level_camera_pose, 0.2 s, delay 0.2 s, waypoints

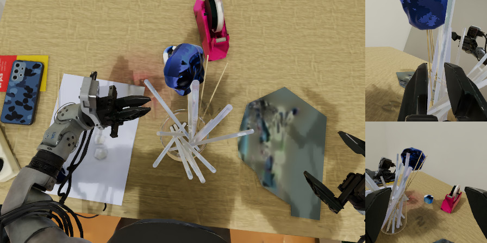R 252 432 33, -73 -10 67, 68 -7 73, 82. L -53 527 141, 94 -32 10, -2 -36 -93, 18. Camera 701, 4 98 20, 100 -4 0
R563608258427490567568493573082 L487632285594468510498464407018

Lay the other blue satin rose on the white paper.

R563608258427490568568493573082 L488630287593464507493464407018
